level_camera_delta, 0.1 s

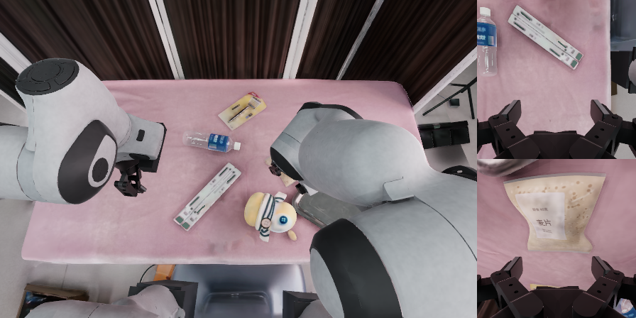R 149 805 361, -16 83 54, -84 17 -51, 85. L -226 559 217, 1 100 2, -10 2 -99, 85. Camera 873, -1 92 40, 100 1 0

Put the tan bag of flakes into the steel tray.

R499518504501500499500
